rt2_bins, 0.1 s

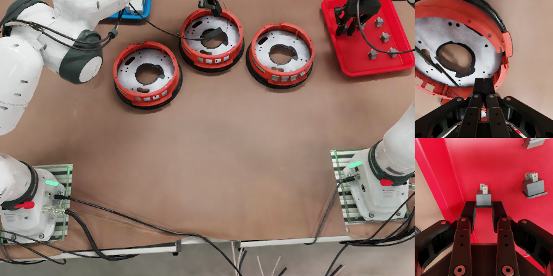R 513 -535 25, -13 2 -99, -9 -100 0, 24. L 566 -76 106, -14 -37 -92, 94 -34 -1, 0. Camera -249 8 1085, 34 -2 -94, -7 -100 0

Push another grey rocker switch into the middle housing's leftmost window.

0 128 128 133 128 128 128 254 128 127 122 128 128 128 255
